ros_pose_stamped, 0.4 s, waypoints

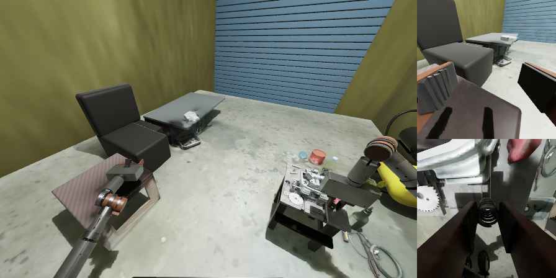R 482 -530 68, -2 0 -100, -51 -86 2, 23. L 752 429 53, 98 1 -22, 0 -100 0, 72. Base. Camera 147 0 638, 82 0 -57, 0 -100 0
right_pose: {position: {x: 0.4819, y: -0.5303, z: 0.0684}, orientation: {x: 0.964, y: -0.265, z: -0.010, w: 0.005}}
right_gripper: {position: 0.0232}
left_pose: {position: {x: 0.7522, y: 0.4289, z: 0.0527}, orientation: {x: -0.780, y: 0.000, z: -0.626, w: 0.003}}
left_gripper: {position: 0.0720}
base: {forward: 0.0000, left: 0.0000, turn_left: 0.000}

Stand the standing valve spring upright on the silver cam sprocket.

right_pose: {position: {x: 0.5323, y: -0.4521, z: 0.0766}, orientation: {x: 0.965, y: -0.264, z: -0.004, w: 0.007}}
right_gripper: {position: 0.0151}
left_pose: {position: {x: 0.7522, y: 0.4289, z: 0.0528}, orientation: {x: -0.780, y: -0.001, z: -0.625, w: 0.003}}
base: {forward: 0.0000, left: 0.0000, turn_left: 0.002}
